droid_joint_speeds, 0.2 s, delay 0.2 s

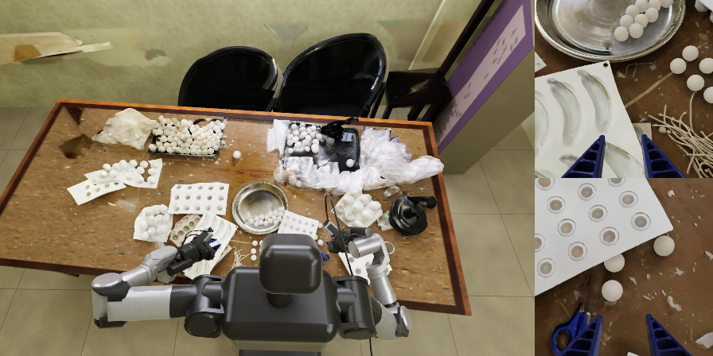R joints 5 -37 -4 -127 -53 81 -120, 309 -241 92, 37 38 -85, 74 -68 2, 37. L joints 29 97 -15 -126 -7 -4 24, 280 272 130, 51 -53 -68, -70 -71 2, 31. Camera -90 9 1426, 48 3 -88, 1 -100 -2

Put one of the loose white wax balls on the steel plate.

[0.01, -0.02, 0.01, 0.03, -0.03, -0.02, -0.08, 0.65, 0.16, -0.13, 0.17, 0.13, -0.03, -0.23, 0.11, 0.71]
